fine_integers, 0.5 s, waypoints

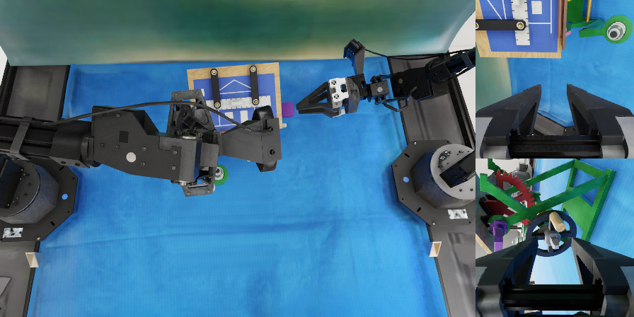R 170 -163 108, -5 96 -29, 24 -27 -93, 35. L 31 65 262, 52 5 -85, -85 -7 -52, 26. Camera -207 3 771, 36 -1 -93, -3 -100 0
16953,-16264,10775,-18516,-2559,-1231,3507,3127,6495,26152,-19755,18215,-5057,2629

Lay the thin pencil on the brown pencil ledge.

16958,-16260,10776,-18507,-2572,-1243,3632,2910,6608,26028,-19694,18271,-5026,2612
